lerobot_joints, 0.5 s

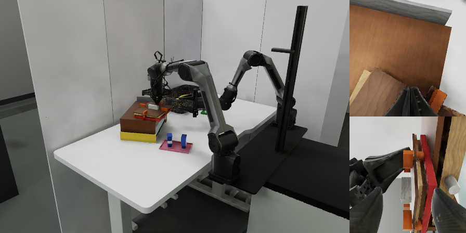R joints 46 125 -53 6 -67 88, 393 49 145, 78 62 0, 0 0 -100, 45. L joints -14 118 -99 -19 49 46, 491 116 149, 36 -39 -85, -73 -69 1, 0. Camera -441 1112 636, 59 -71 -38, -77 -64 1
{"right_j1.pos": 45.9, "right_j2.pos": 124.6, "right_j3.pos": -53.2, "right_j4.pos": 6.3, "right_j5.pos": -67.0, "right_j6.pos": 88.0, "right_grip.pos": 45, "left_j1.pos": -13.5, "left_j2.pos": 118.2, "left_j3.pos": -99.2, "left_j4.pos": -19.1, "left_j5.pos": 48.8, "left_j6.pos": 45.8, "left_grip.pos": 0}

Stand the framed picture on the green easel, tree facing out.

{"right_j1.pos": 53.5, "right_j2.pos": 128.2, "right_j3.pos": -57.7, "right_j4.pos": 20.0, "right_j5.pos": -67.3, "right_j6.pos": 82.5, "right_grip.pos": 46, "left_j1.pos": -13.6, "left_j2.pos": 117.3, "left_j3.pos": -103.2, "left_j4.pos": -17.6, "left_j5.pos": 52.9, "left_j6.pos": 43.4, "left_grip.pos": 0}
